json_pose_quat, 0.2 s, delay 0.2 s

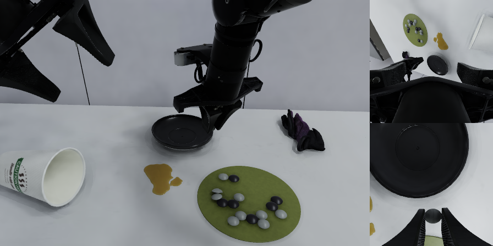R 454 -64 68, 23 11 -97, 49 -87 1, 15. L 351 124 203, 20 -59 -78, 21 81 -55, 100. Camera 10 -10 337, 86 -1 -52, 0 -100 1
{"right": {"position": [0.454, -0.064, 0.068], "rotation": [0.027, -0.960, -0.250, -0.124], "gripper": 0.015}, "left": {"position": [0.351, 0.124, 0.203], "rotation": [0.130, 0.071, 0.941, -0.304], "gripper": 0.100}}

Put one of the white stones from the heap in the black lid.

{"right": {"position": [0.503, -0.013, 0.054], "rotation": [0.051, -0.944, -0.255, -0.203], "gripper": 0.000}}
